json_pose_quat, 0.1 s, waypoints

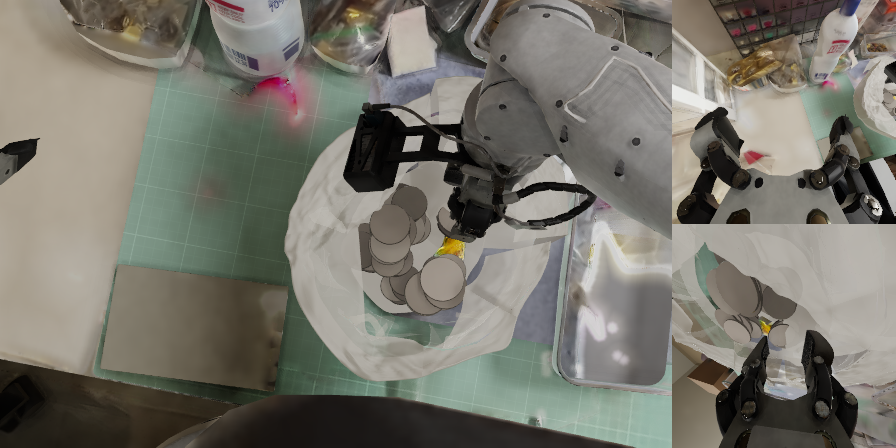R 393 -63 34, -25 8 -96, 97 -5 -26, 47. L 360 351 233, 80 -20 -56, -25 -97 0, 120. Camera 184 22 1030, 17 3 -98, 19 -98 0
{"right": {"position": [0.393, -0.063, 0.034], "rotation": [0.115, -0.721, -0.680, 0.066], "gripper": 0.047}, "left": {"position": [0.360, 0.351, 0.233], "rotation": [0.057, 0.876, -0.113, 0.465], "gripper": 0.120}}

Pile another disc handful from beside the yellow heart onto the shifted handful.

{"right": {"position": [0.390, -0.058, 0.034], "rotation": [0.102, -0.723, -0.680, 0.069], "gripper": 0.048}}
